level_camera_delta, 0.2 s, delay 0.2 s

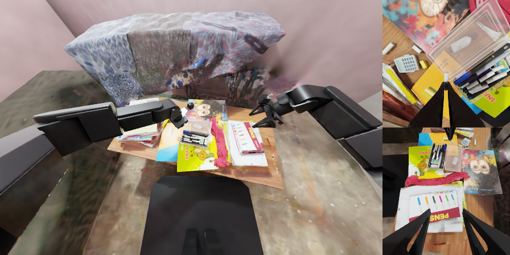R 264 405 275, -59 80 4, 7 0 100, 63. L -73 506 320, 17 98 11, 62 -2 -78, 7. Base. Camera 572, -3 86 51, 100 4 0

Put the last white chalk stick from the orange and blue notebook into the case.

R503501500500500498499 L527501446499567500493 B500500500
